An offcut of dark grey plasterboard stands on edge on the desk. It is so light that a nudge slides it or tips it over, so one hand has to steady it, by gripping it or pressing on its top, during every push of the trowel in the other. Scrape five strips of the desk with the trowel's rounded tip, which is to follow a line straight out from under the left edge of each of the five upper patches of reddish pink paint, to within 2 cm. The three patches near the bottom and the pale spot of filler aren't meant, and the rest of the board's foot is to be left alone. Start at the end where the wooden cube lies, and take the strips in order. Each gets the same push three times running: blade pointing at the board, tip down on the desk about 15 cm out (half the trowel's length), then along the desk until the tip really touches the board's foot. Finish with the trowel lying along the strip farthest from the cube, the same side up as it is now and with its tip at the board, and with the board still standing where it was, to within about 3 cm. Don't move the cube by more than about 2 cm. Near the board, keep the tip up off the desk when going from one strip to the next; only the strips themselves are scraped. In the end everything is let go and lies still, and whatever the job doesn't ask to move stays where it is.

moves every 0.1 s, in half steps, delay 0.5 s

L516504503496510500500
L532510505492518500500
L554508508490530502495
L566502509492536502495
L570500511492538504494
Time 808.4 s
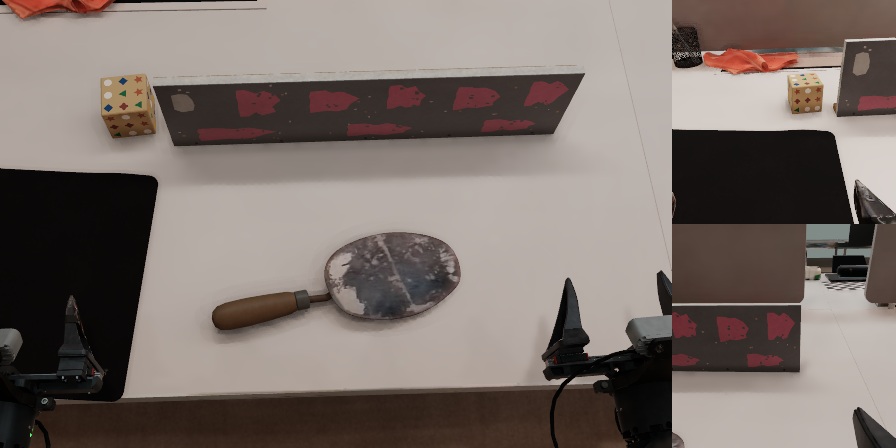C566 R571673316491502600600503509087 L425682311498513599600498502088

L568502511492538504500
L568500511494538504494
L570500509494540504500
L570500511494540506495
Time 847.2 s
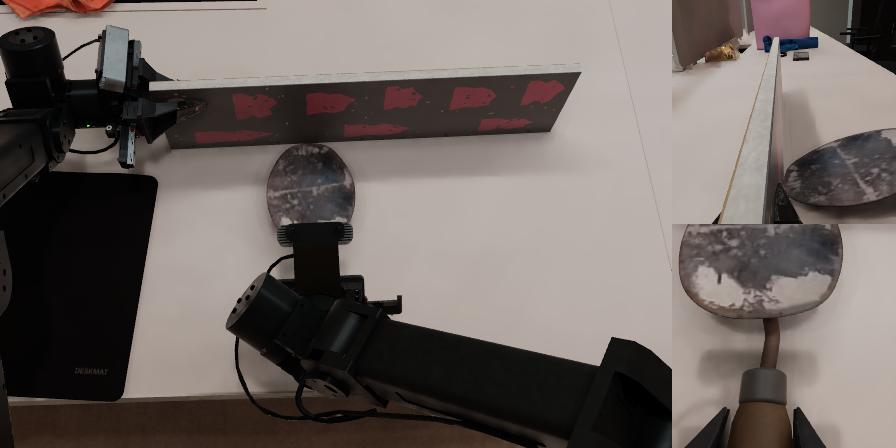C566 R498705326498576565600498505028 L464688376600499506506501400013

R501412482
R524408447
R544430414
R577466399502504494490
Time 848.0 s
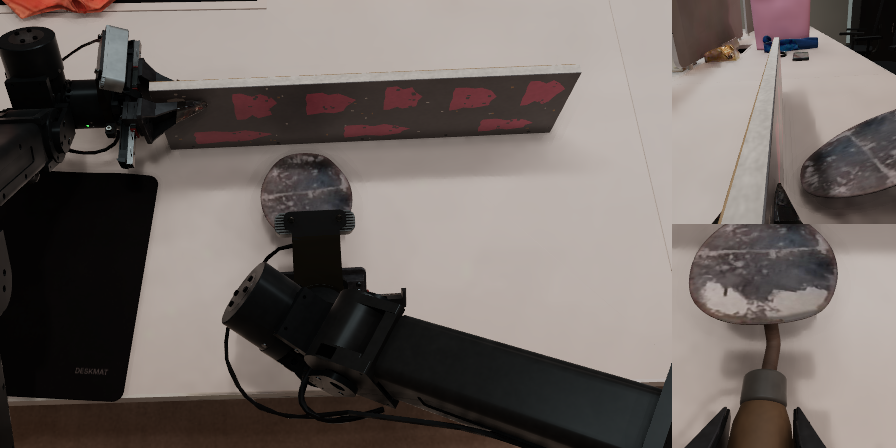C566 R498693321495577564600501508028 L464688376600499506506501400013

R559538431508506496490
R534564447508506496490
R524582467510508496490
R514558501504506498506
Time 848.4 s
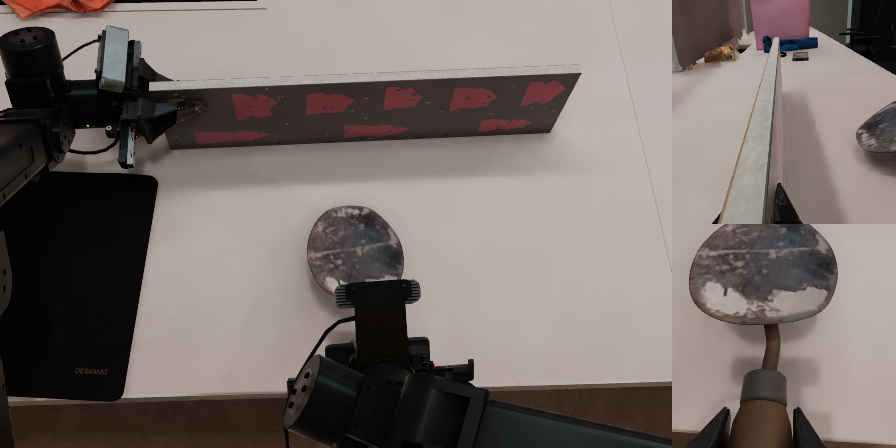C566 R512690304495578563600500508028 L464688376600499506506500400013

R513524527
R507504560
R507504576500498494500
R504502588500498492500
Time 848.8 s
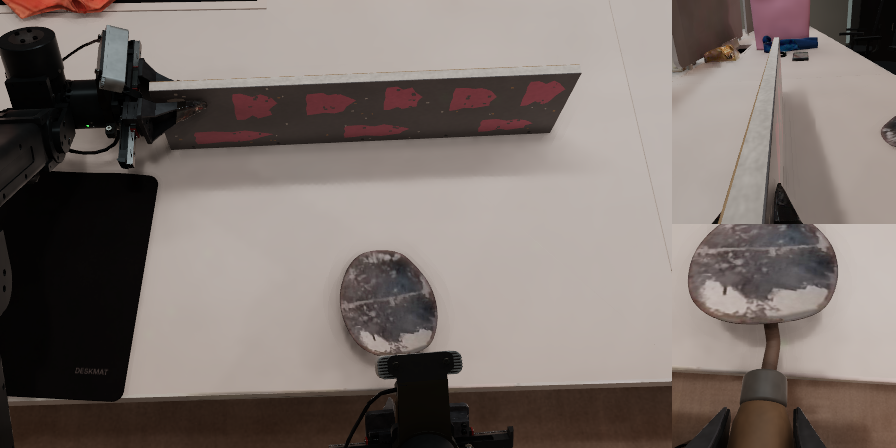C566 R521700290495575566600499508028 L464688376600499506506500400013

R500502592500496492500
R496500592498496496500
R494498588498494496500
R495502566498494496500
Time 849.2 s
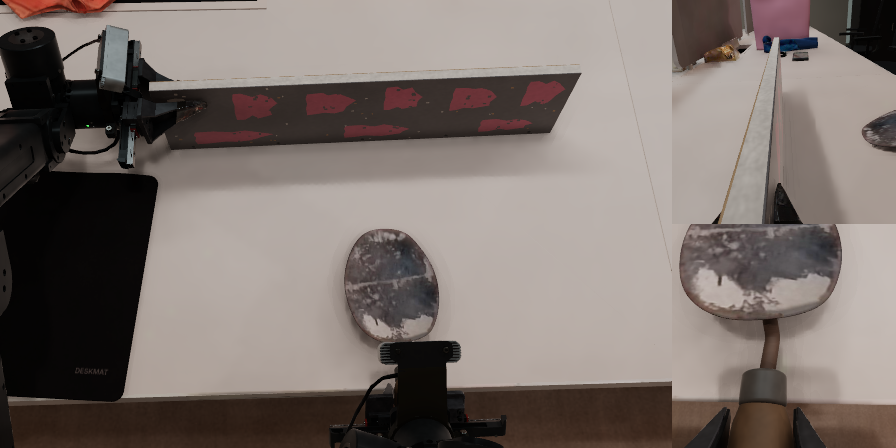C566 R522704298496575566600501504028 L464688376600499506506500400013

R496506544
R497506516
R498506500
R498506492
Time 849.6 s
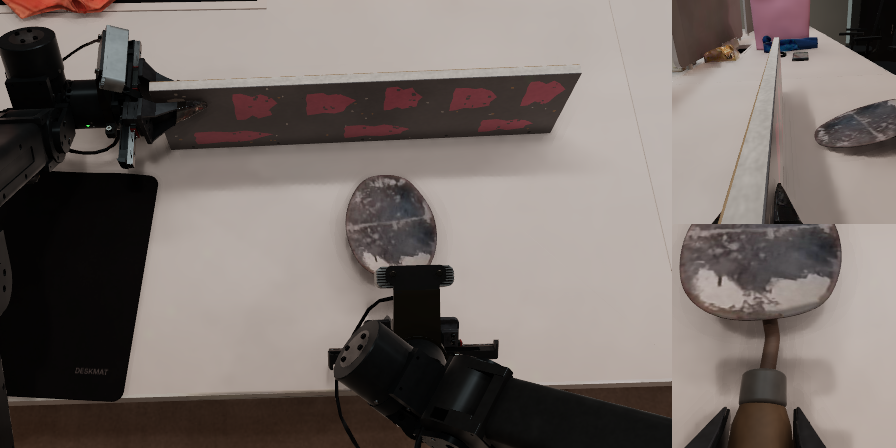C566 R522704317498575566600499503028 L464688376600499506506500400013

R498506492
R500506492
R500506492
R500504492
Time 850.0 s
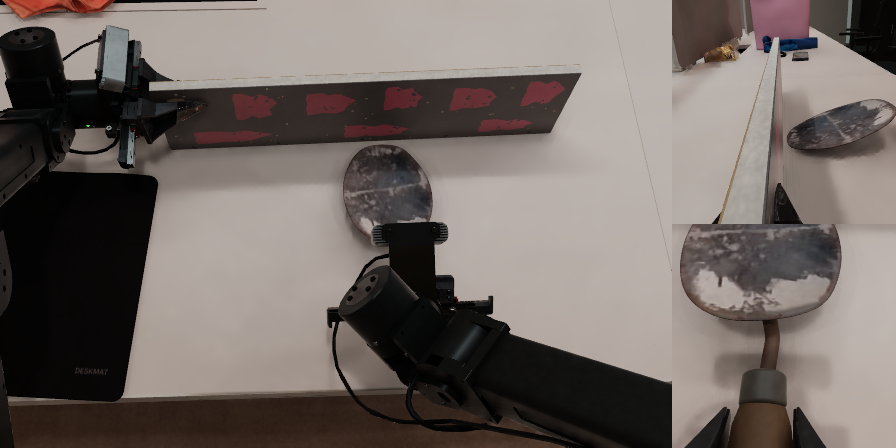C566 R521704326498575566600498505028 L464688376600499506506500400013

R498504492
R500504492
R500502496
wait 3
R499500514
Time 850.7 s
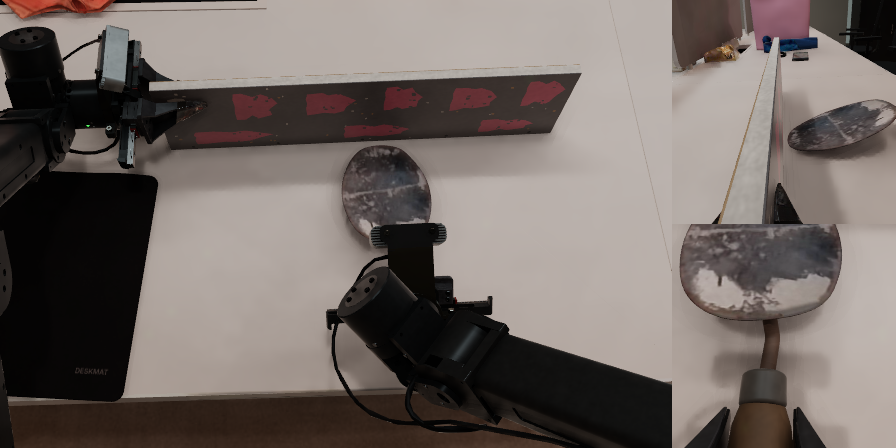C566 R521705325498575566600498506028 L464688376600499506506500400013

R499500530
R499500524502500502490
R499498512
R500496508
R500496508
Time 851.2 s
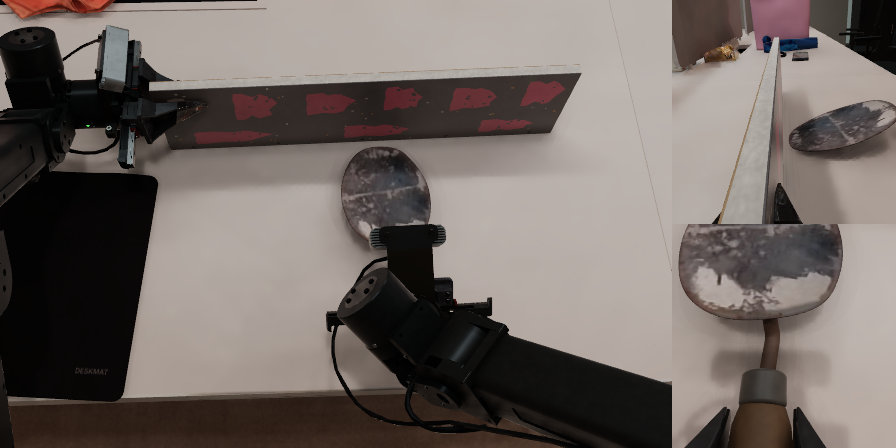C566 R521705325498576565600498506028 L464688376600499506506500400013

R500496508
R496462498504504500490
R493426486502508500490
R500424446504508500490
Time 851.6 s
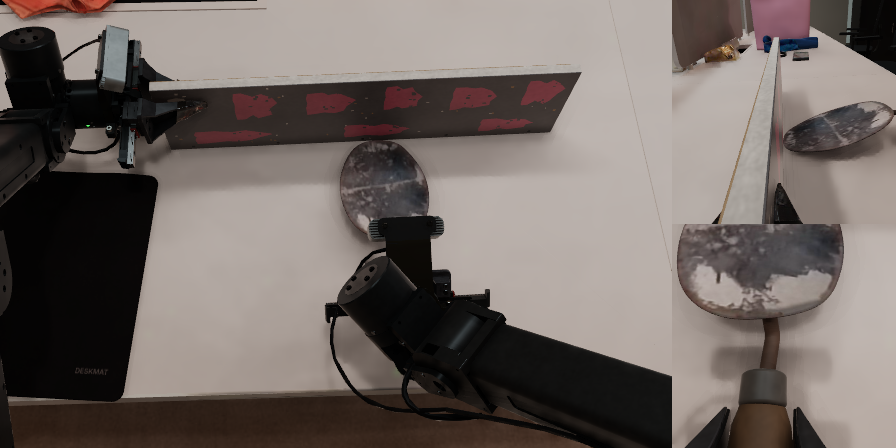C566 R521705327498577564600498506028 L464688376600499506506501400013

R512440412506506498490
R521472393504506496490
R525490389504508496490
R525508395508510496490
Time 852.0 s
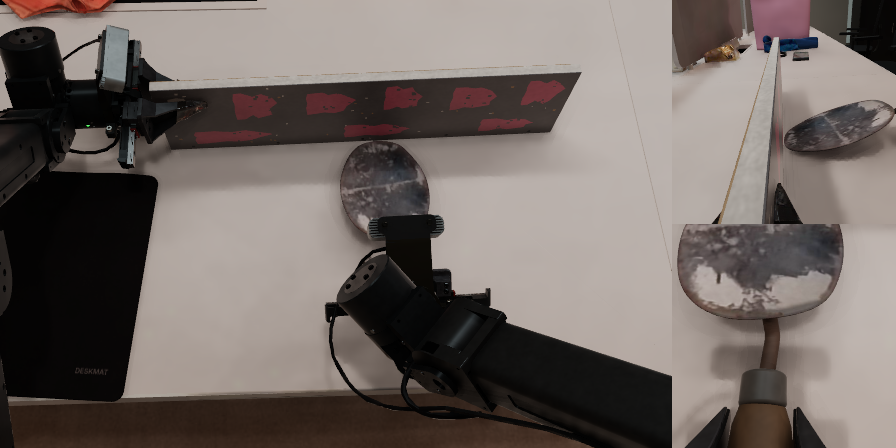C566 R521705327498577564600498506028 L464688376600499506506501400013

R525520399510510496490
R523548431510510496490
R520576455506510498490
R514556499502508498506
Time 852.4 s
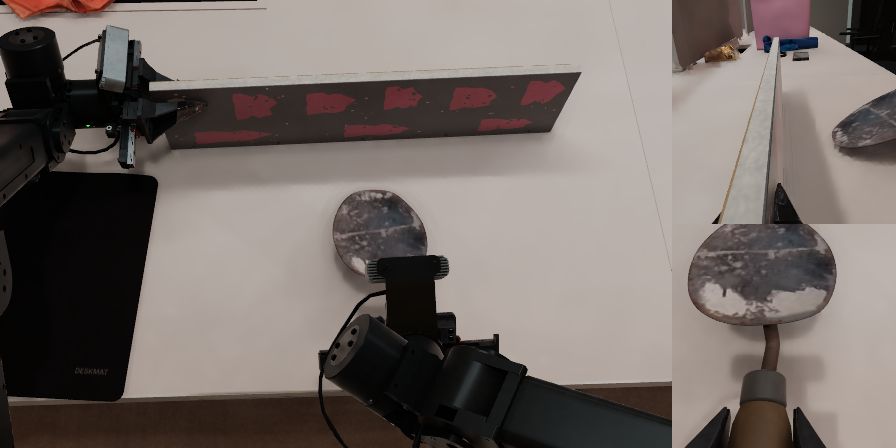C566 R519694308496578562600500507028 L464688376600499506506501400013

R507520530
R501500570
R500500592
R497498606504496494500
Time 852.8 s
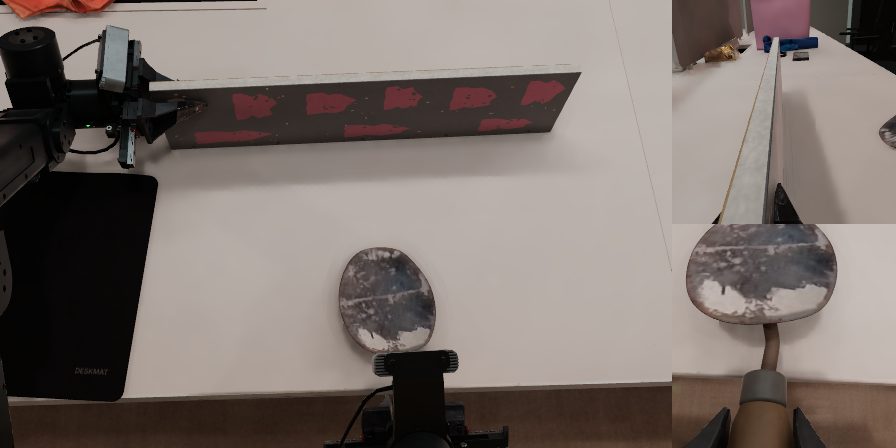C566 R521700290497576565600499505028 L464688376600499506506501400013

R493496610502494494500
R491494610502494496500
R491494608
R492496580
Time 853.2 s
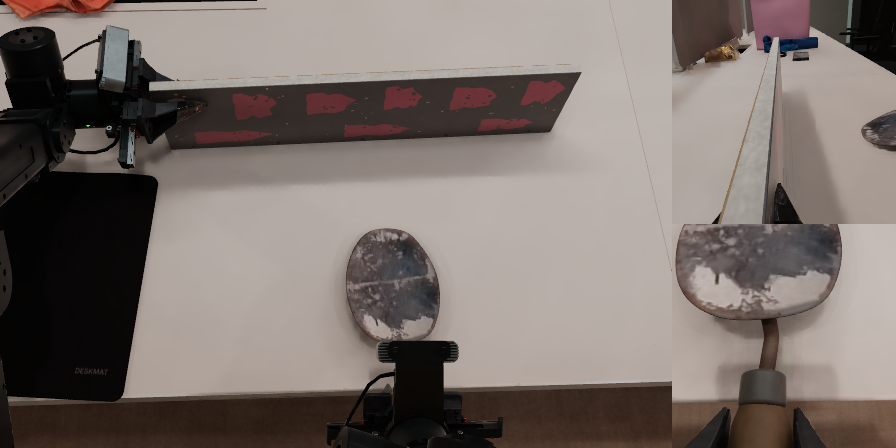C566 R522706298499576565600501501028 L464688376600499506506501400013

R493498556
R495500526500498498490
R498498510
R496496506
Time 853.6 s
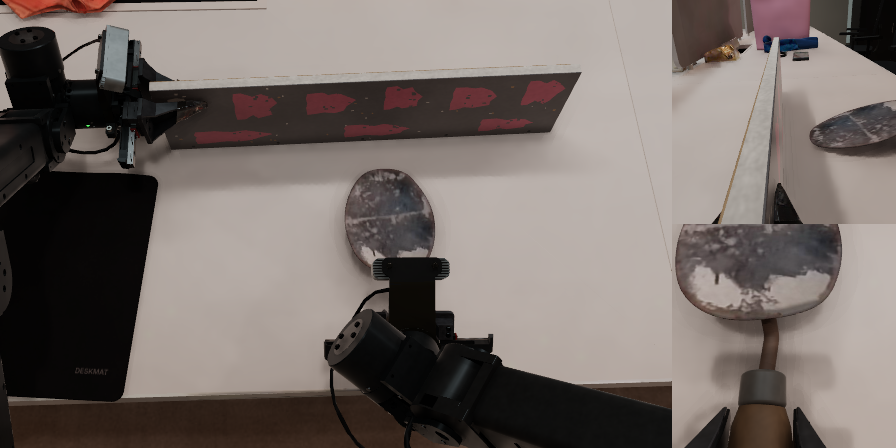C566 R521706319500576565600499501028 L464688376600499506506501400013

R496496504
R496496504
R498460496
R499424484
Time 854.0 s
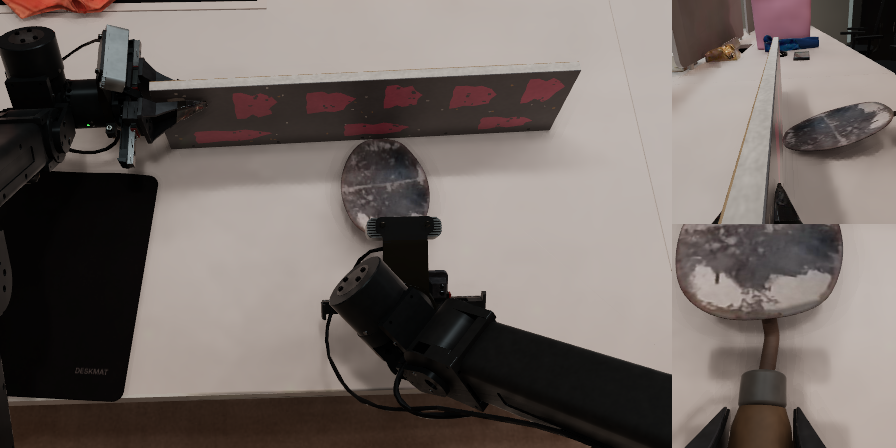C566 R520706328500576565600498503028 L464688376600499506506501400013

R507424444
R512446406
R521476385502506496490
R527490385504508496490
R529510391506510496490
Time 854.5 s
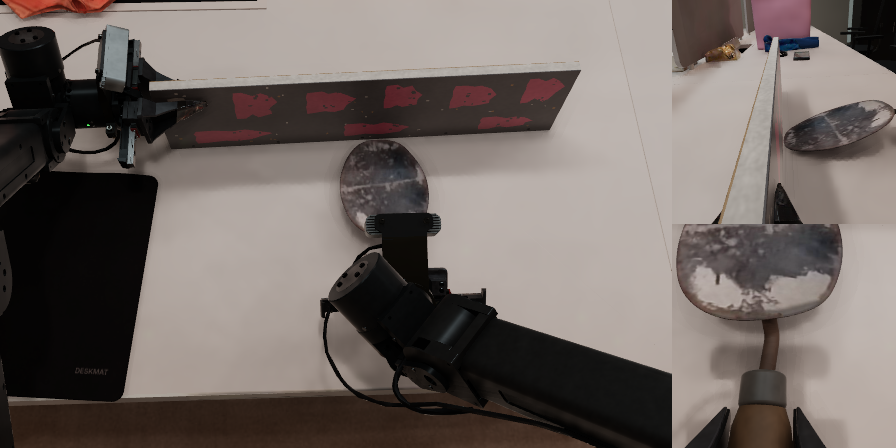C566 R520702327499577564600498504028 L464688376600499506506501400013

R527524395508510496490
R527552427510510496490
R524578453508510496490
R518558497502508496506
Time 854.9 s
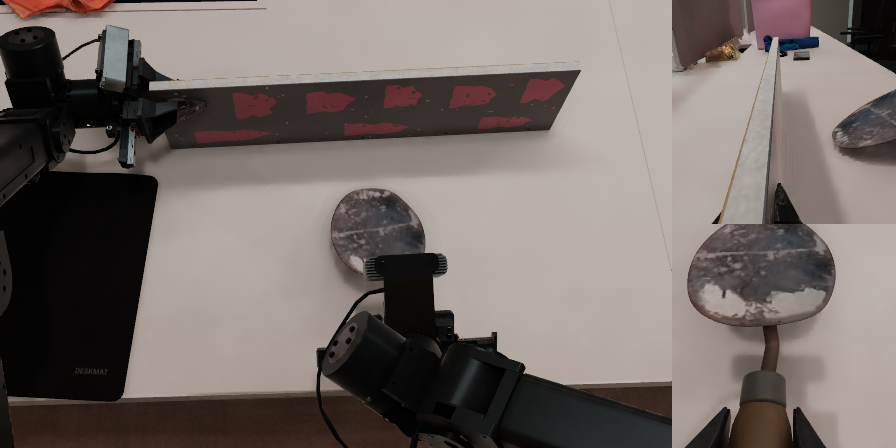C566 R519694309496578563600500507028 L464688376600499506506501400013

R513522529
R505502568
R504502590
R501500606502498494500
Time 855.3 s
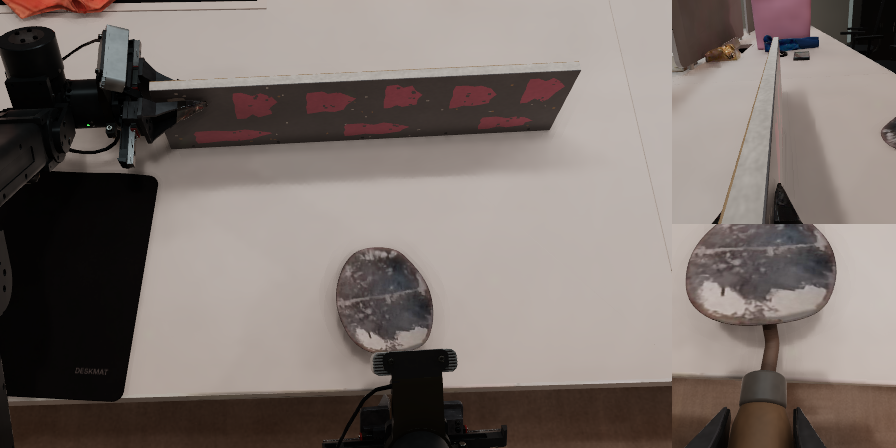C566 R520698291496576565600500507028 L464688376600499506506501400013

R497498610502496494500
R493496608502494496500
R493496604502494496500
R494498578
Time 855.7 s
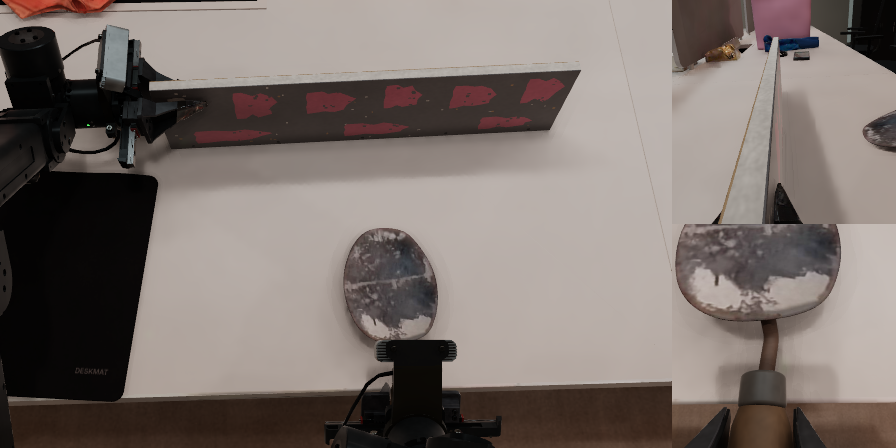C566 R521705298499576565600501501028 L464688376600499506506501400013

R498500552
R499502522498498498490
R500502506
hold
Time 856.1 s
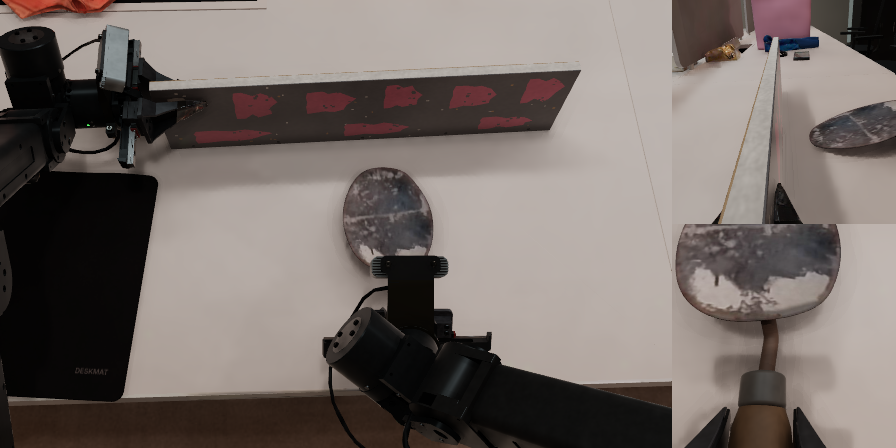C566 R520705320500576565600499501028 L464688376600499506506501400013

hold
hold
R498454492
R499408482
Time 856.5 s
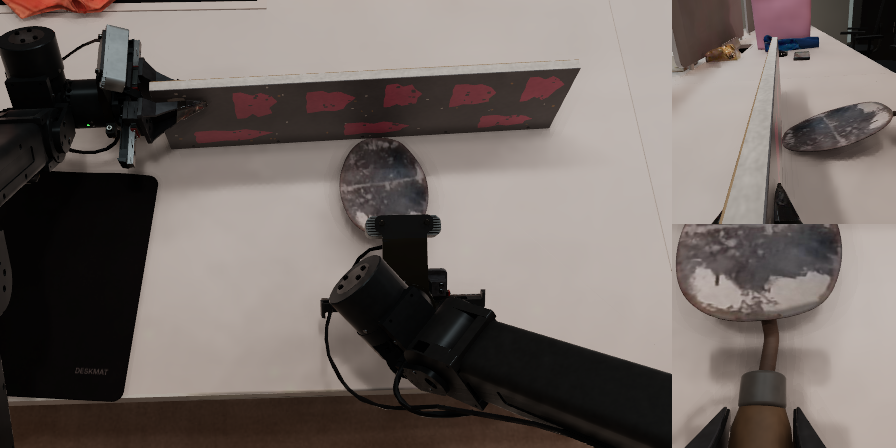C566 R520706328500576565600498503028 L464688376600499506506501400013

R522406447
R542434416
R574472405502506492490
R592486410504508492490
R598498418506508494490
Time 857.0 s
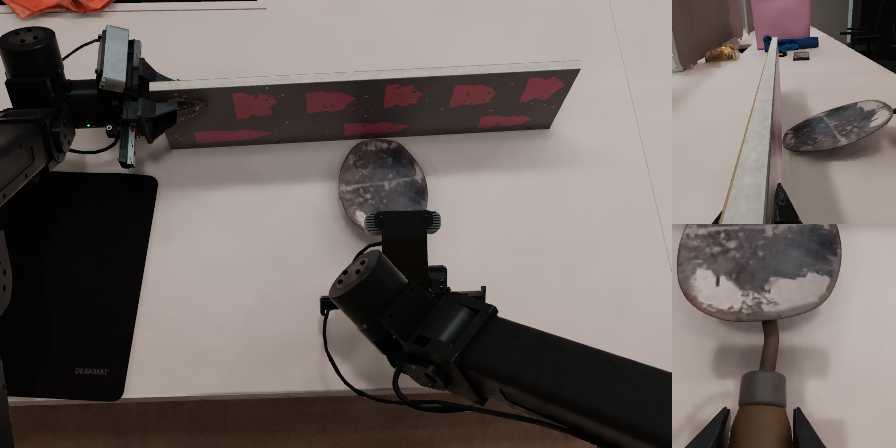C566 R519701328499577564600498504028 L464688376600499506506501400013

R594506424506508496490
R575528429506508494490
R557542433506508494490
R536568450506508494490
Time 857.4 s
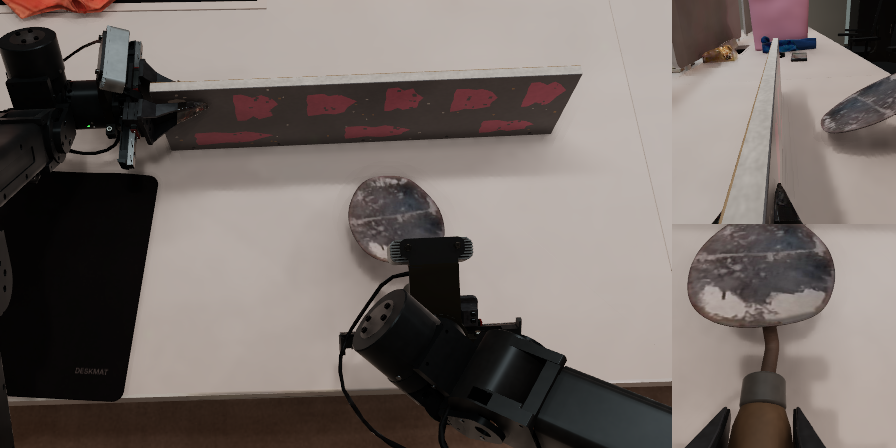C566 R526690312496577563600500507028 L464688376600499505505500400013

R526586467508510496490
R516562499502508498506
R511524531
R503502564
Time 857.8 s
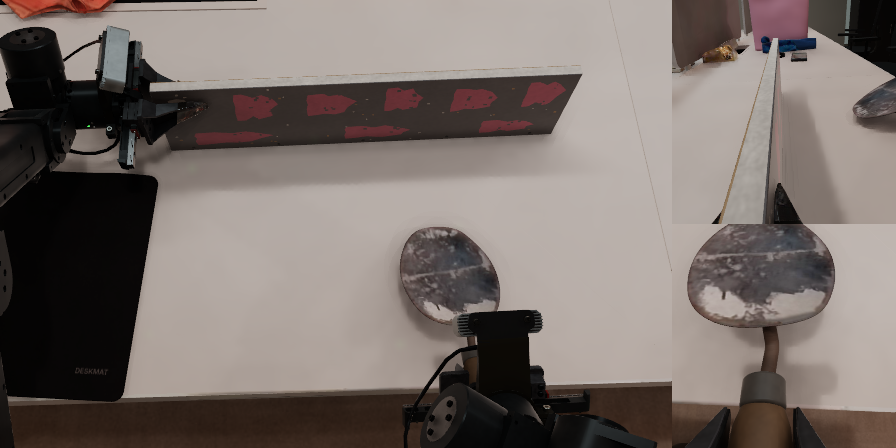C566 R539694296496577563600500507028 L464688376600499505505500400013

R502502580502498494500
R500502592502496494500
R494500596502494496500
R490496596502494498500
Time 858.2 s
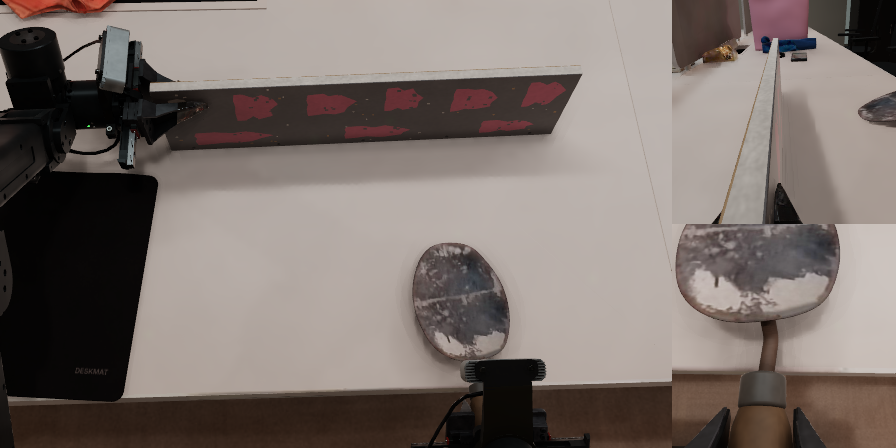C566 R542705292498576565600500503028 L464688376600499505505500400013

R490494594
R491496572
R494500552
R497502524
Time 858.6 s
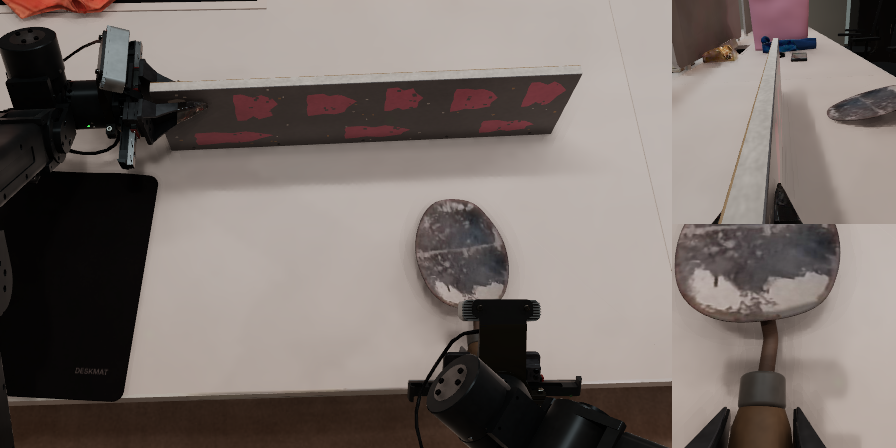C566 R542705308500576565600499500028 L464688376600499505505500400013

R498502506
R500502496
R500502496
R500502496
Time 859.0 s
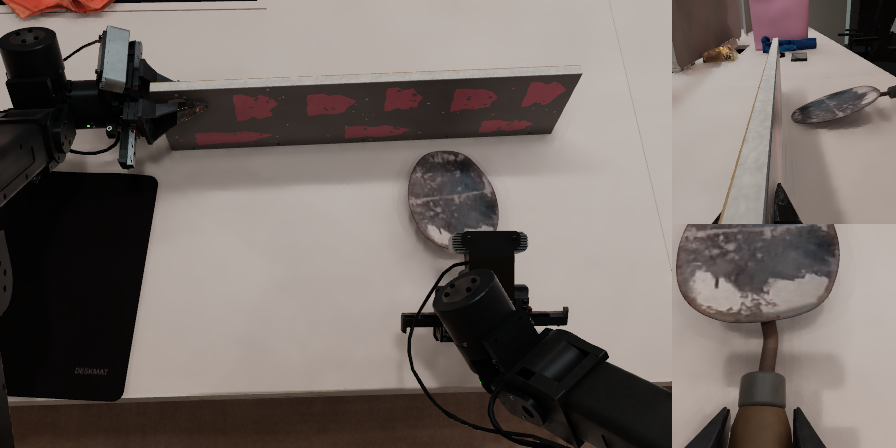C566 R541705325500575566600499502028 L464688376600499505505500400013

R500502496
R500502496
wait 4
R500502510
R499502520
R499502518498500500490
R500500510
R498498506
R498498506
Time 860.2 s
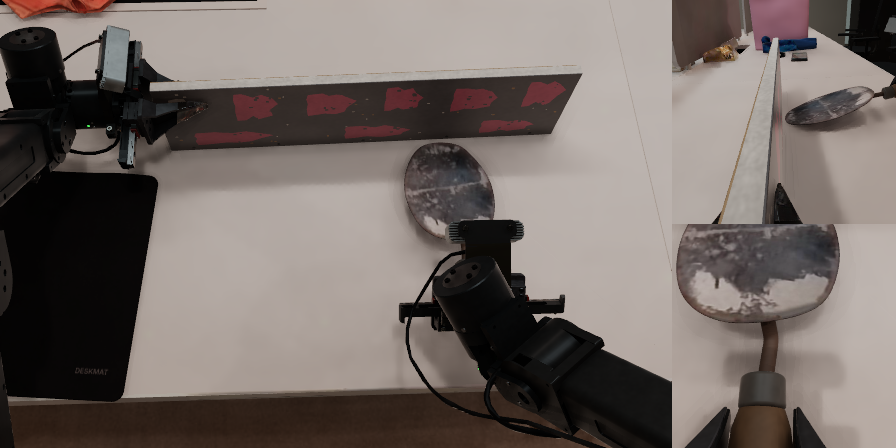C566 R540705327499575566600499503028 L464688376600499505505500400013

R500498506
R504462494
R509424482
R513424445
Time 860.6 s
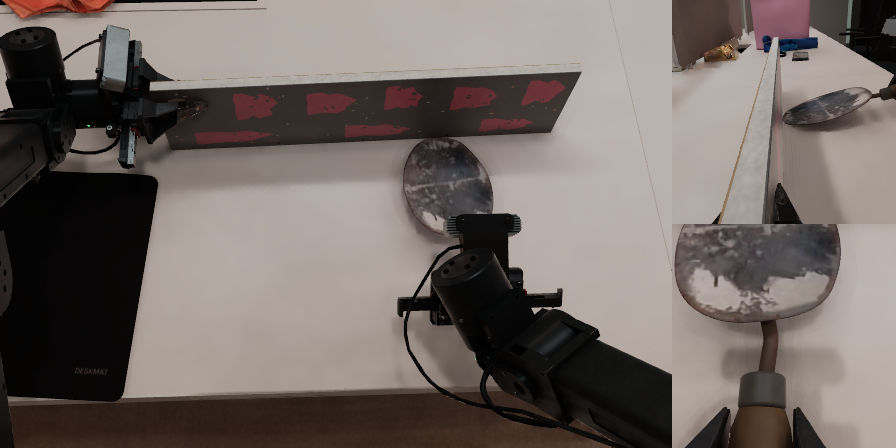C566 R540706328499576565600499503028 L464688376600499506506500400013

R510448410
R515480387
R523494385502508496490
R525514389504510496490
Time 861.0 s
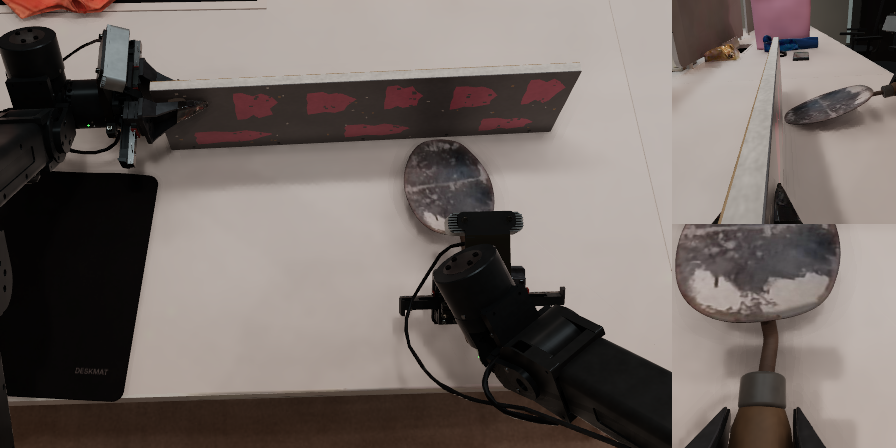C566 R541702328499577564600499503028 L464688376600499506506500400013

R525526395506510496490
R525558425506512496490
R524584453506512498490
R518562495502510498506
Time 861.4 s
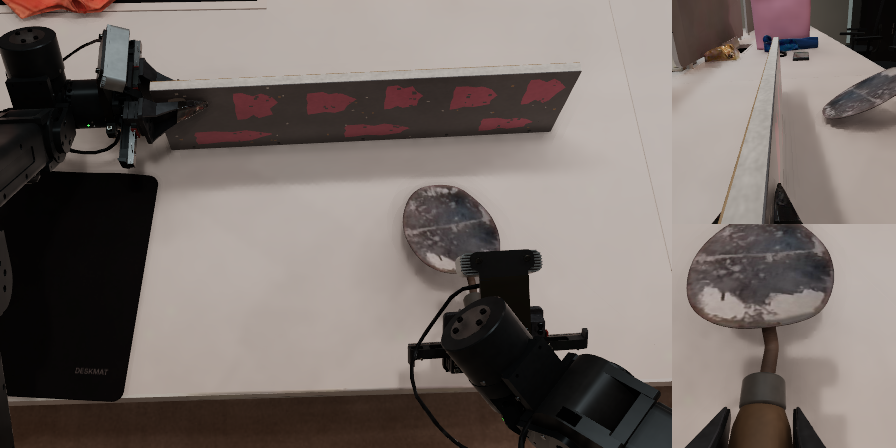C566 R540693310495577564600500507028 L464688376600499506506500400013

R509520530500506500500
R501500570
R498500590
R495498604502496494500
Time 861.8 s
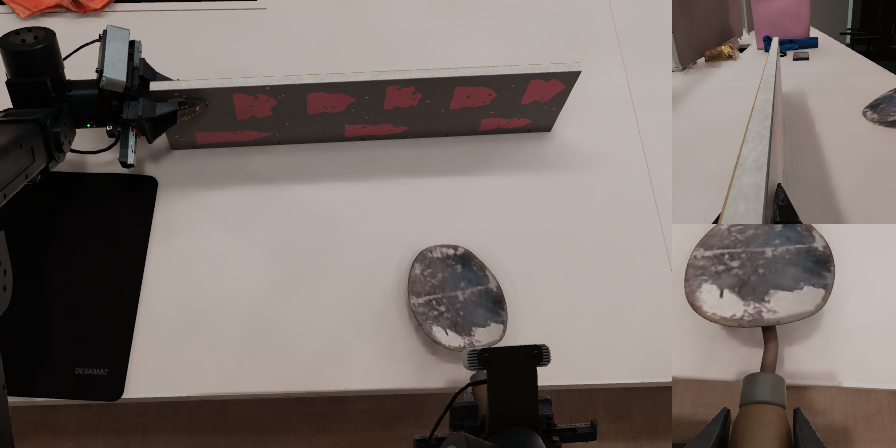C566 R542701292496575566600499506028 L464688376600499506506500400013

R491496610502494496500
R487494612502494498500
R487492610502494498500
R488494582504494500500
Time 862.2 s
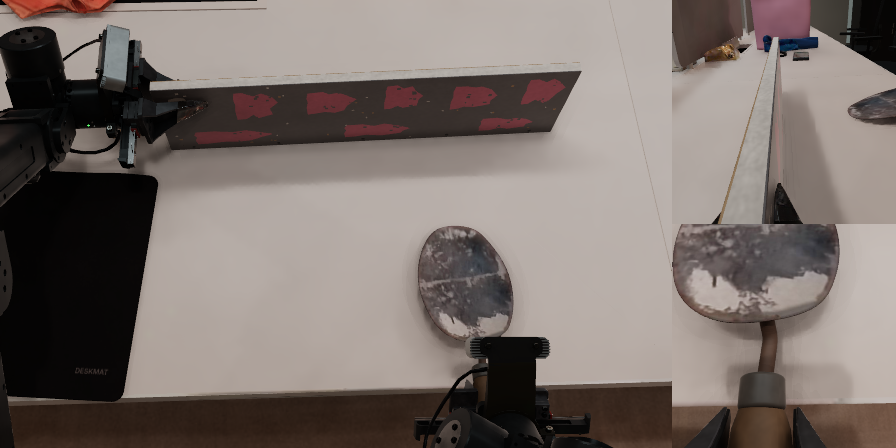C566 R543706299499576565600501501028 L464688376600499506506500400013

R491498556
R495500526502498500490
R496498510
R498496504
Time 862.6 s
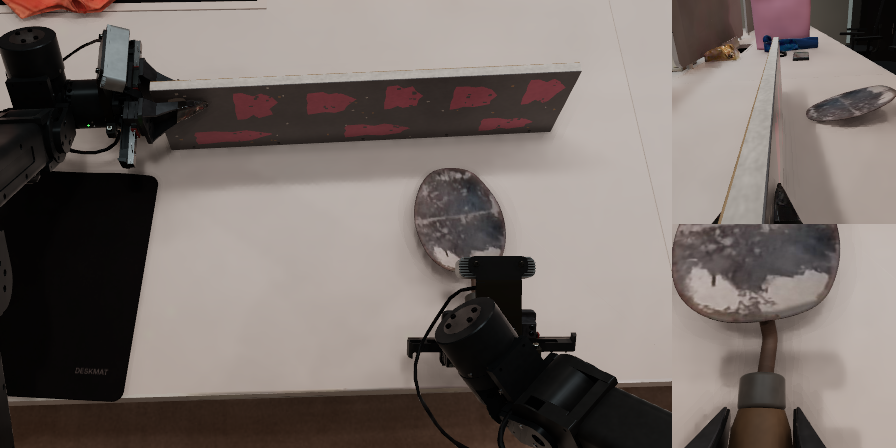C566 R542706320501577564600499501028 L464688376600499506506500400013

R498496504
R498498504
R498458494
R499420484
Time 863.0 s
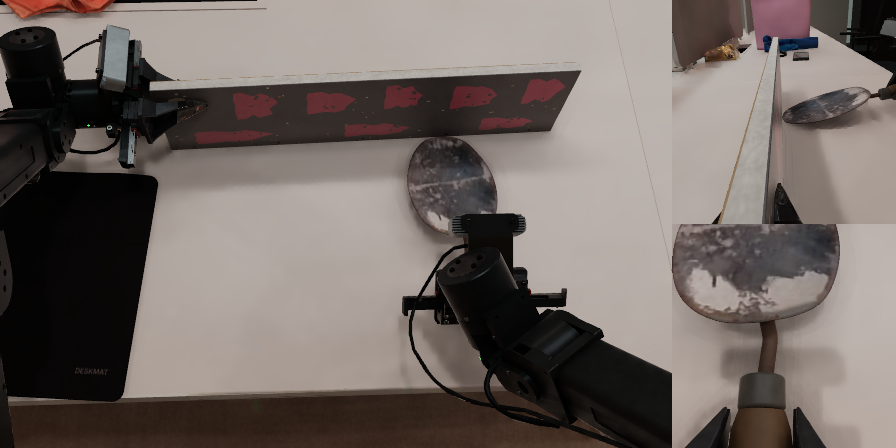C566 R542706329500576565600499502028 L464688376600499506506500400013

R505422442
R512450406
R521484383498506496490
R525498381498508494490
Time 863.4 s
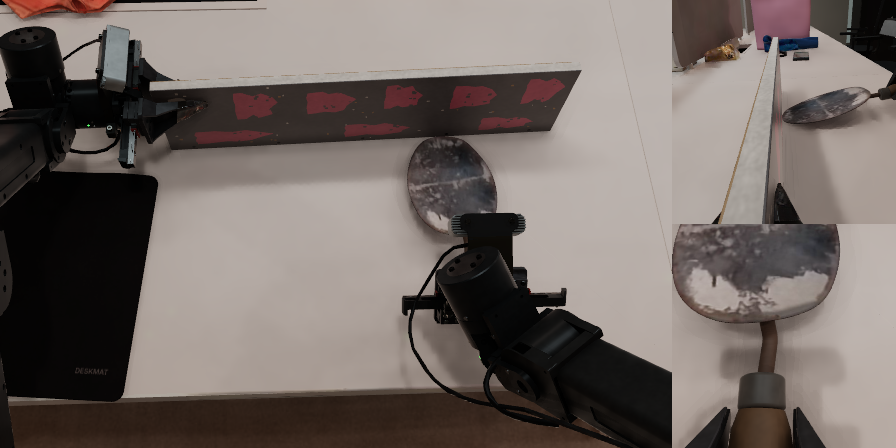C566 R542705329500576565600498503028 L464688376600499506506500400013

R527516385500510494490
R529530391504510496490
R529562423506512496490
R528586451506512496490
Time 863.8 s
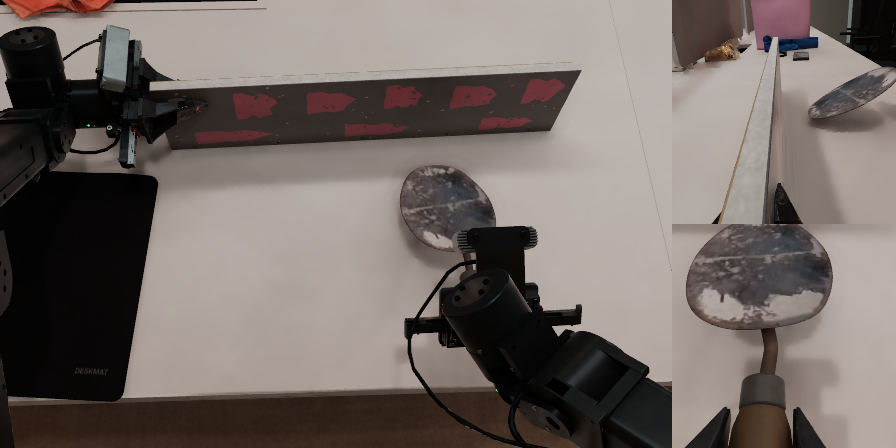C566 R540693316495576565600501507028 L464688376600499506506500400013

R520562493500510496506
R513522529500508498500
R505502568
R504502590502498494500
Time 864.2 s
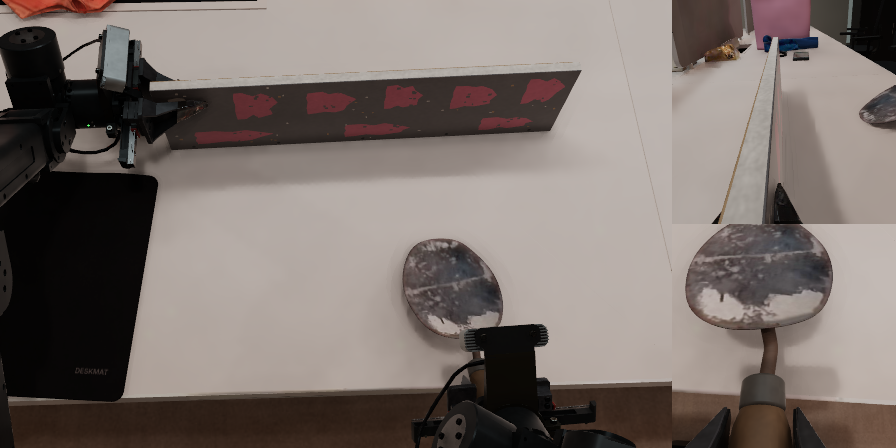C566 R541697294495576565600500508028 L464688376600499506506500400013

R499502606502496494500
R493500610500494496500
R489496610500494498500
R491494606500494498500
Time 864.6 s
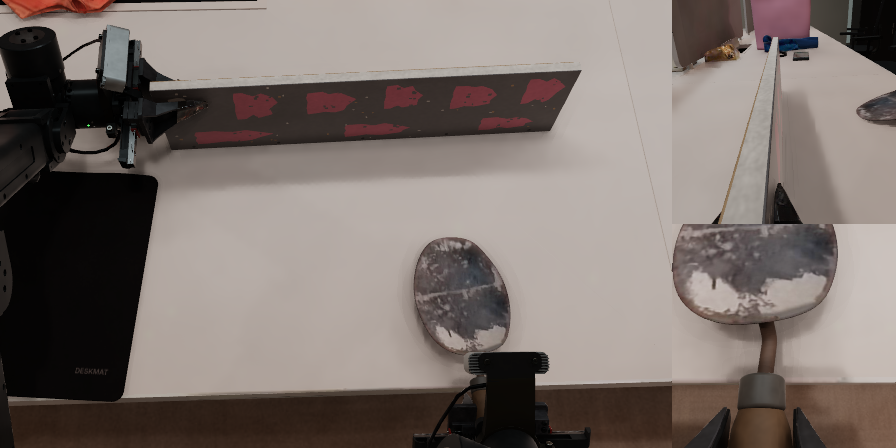C566 R542705295498576565600501502028 L464688376600499506506500400013

R492496578
R496500554
R497504524500498498490
R498502506
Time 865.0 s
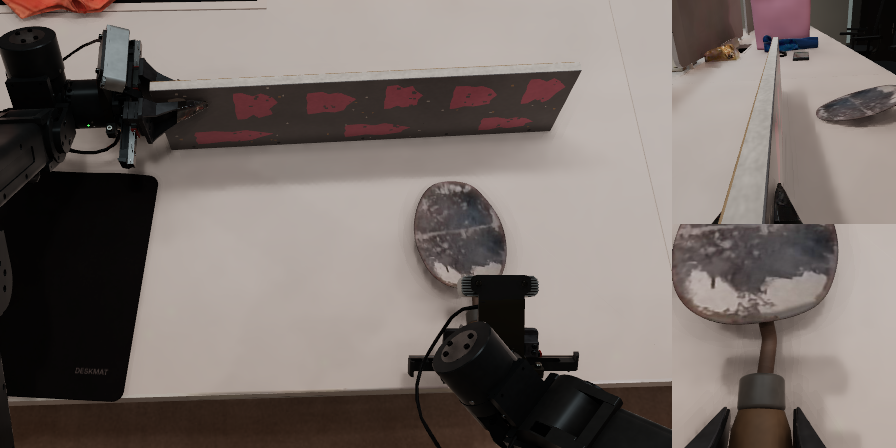C566 R543706312500576565600499500028 L464688376600499506506500400013

hold
hold
hold
R500452492
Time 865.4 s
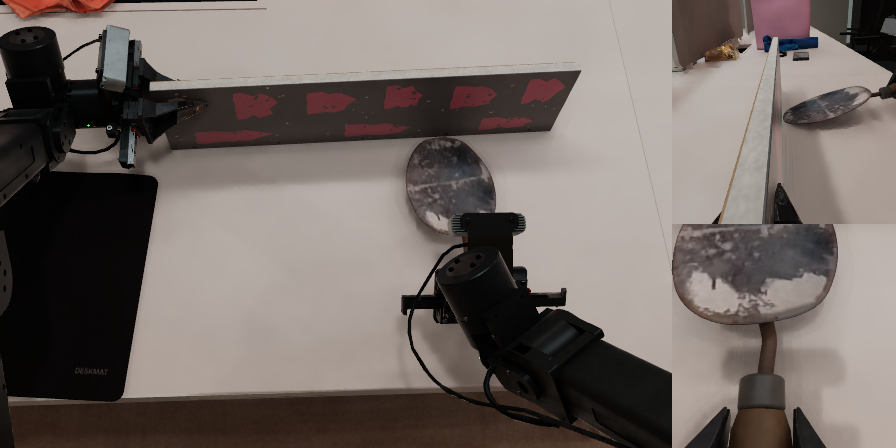C566 R541706329500576565600499502028 L464688376600499506506500400013

R503404482
R520404449
R542438416
R574470403492504496490
R594482408490506494490
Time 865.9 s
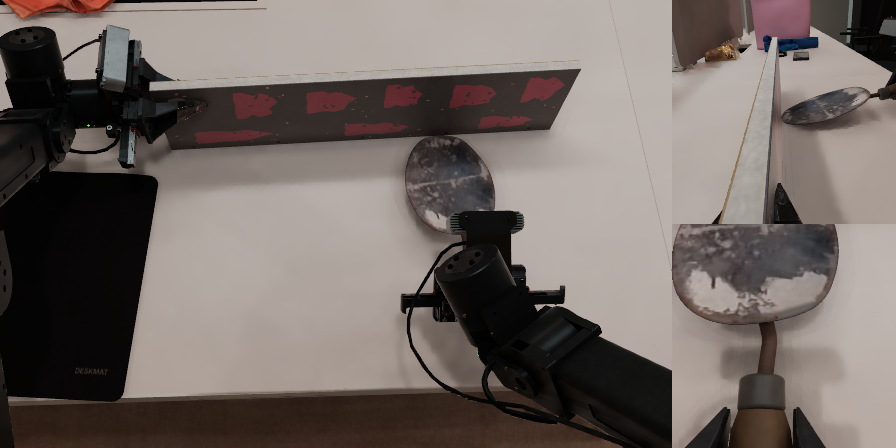C566 R541705329500576565600498503028 L464688376600499506506500400013

R596492418490506496490
R590502422488502495490
R567522425486500495490
R545538424486498495490
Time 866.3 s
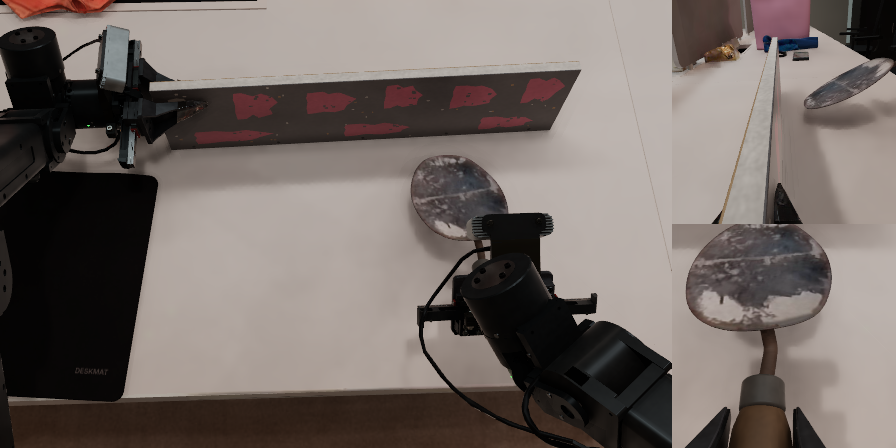C566 R544689319496576565600501506028 L464688376600499506506501400013

R521574435490498498490
R510600446494500500490
R506568490498504500506
R505534522498504498500
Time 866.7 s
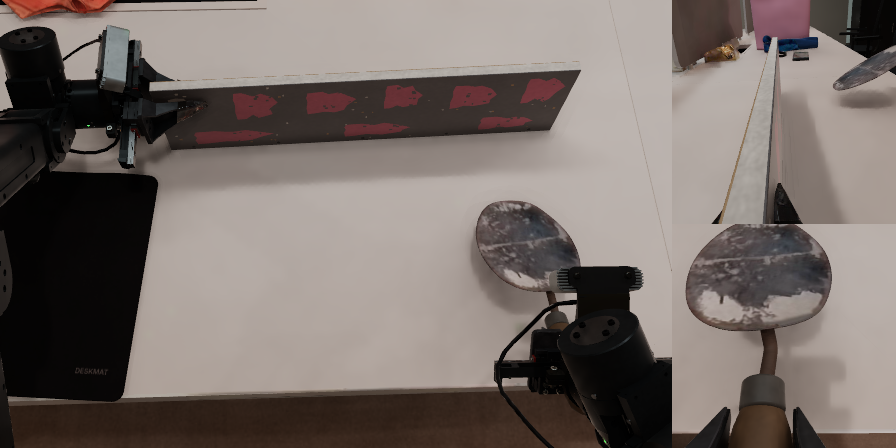C566 R561686304499579562600500502028 L464688376600499506506501400013

R497514560504502500500
R492514578506498500500
R490514590508496500500
R488512596508496500500
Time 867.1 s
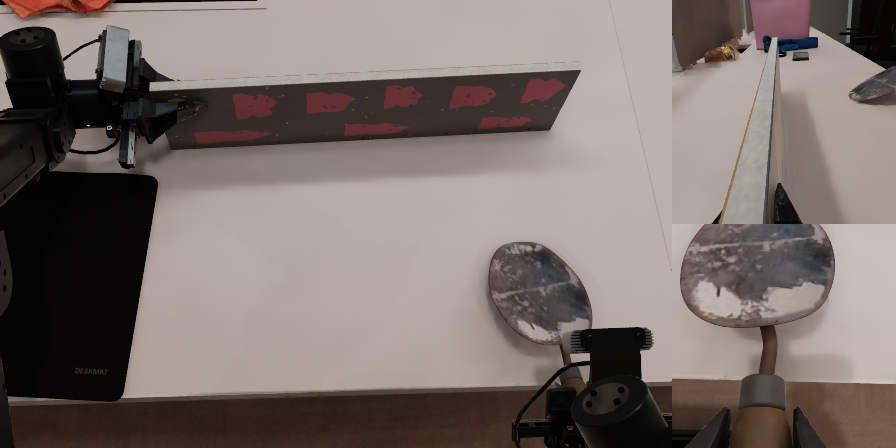C566 R565699294498581559600500504028 L464688376600499506506501400013

R488510598510496502500
R488504596510498502500
R489502576510498502500
R491502556508498502500
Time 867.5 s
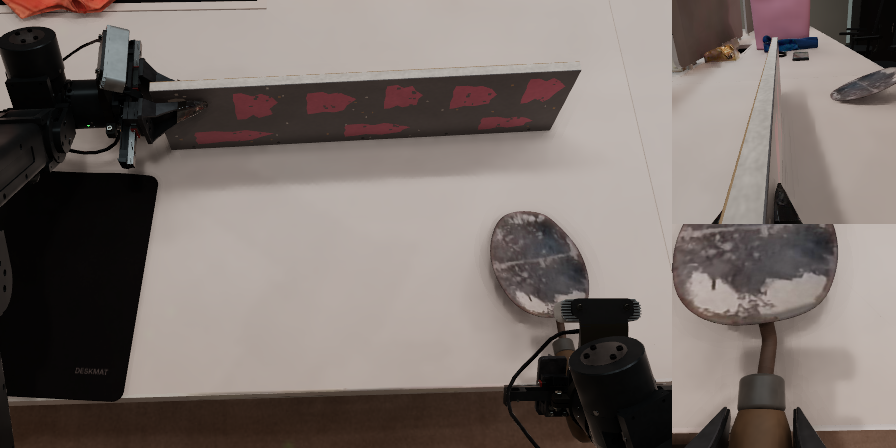C566 R565702305500580560600499501028 L464688376600499506506501400013

R495500530
R495498512
R496500502
hold
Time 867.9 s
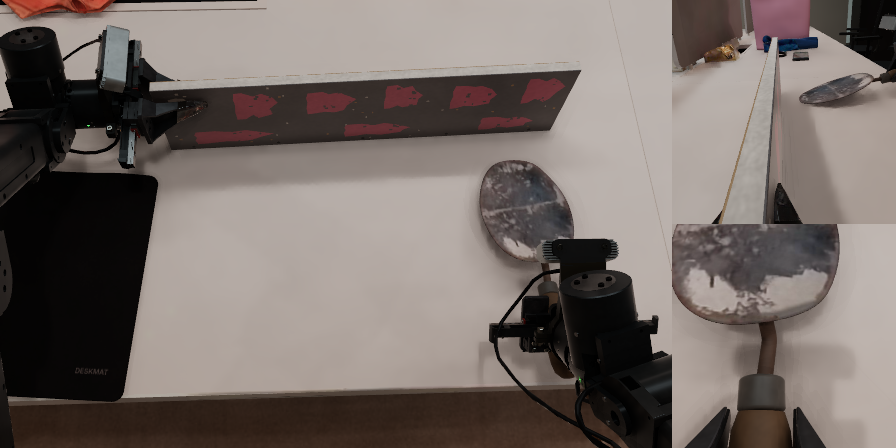C566 R564705322500578563600498502028 L464688376600499506506501400013

hold
hold
hold
hold
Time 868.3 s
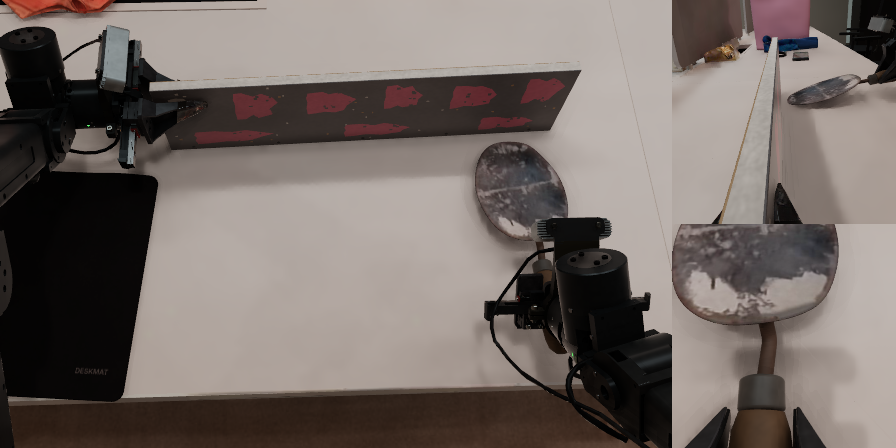C566 R563706327500576564600498503028 L464688376600499506506501400013

hold
hold
R499500516
R498500534
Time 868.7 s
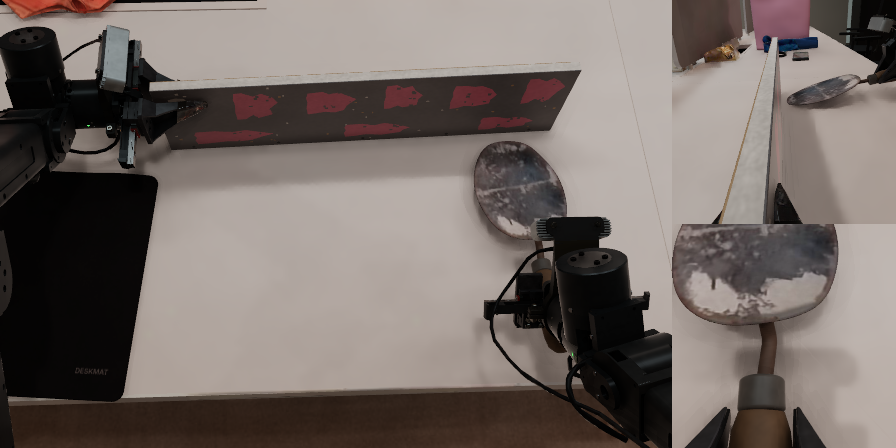C566 R563706328499576565600499503028 L464688376600499506506501400013

R499500526500500500490
R500498510
R500496504
R500498504
R500498504
R502458494
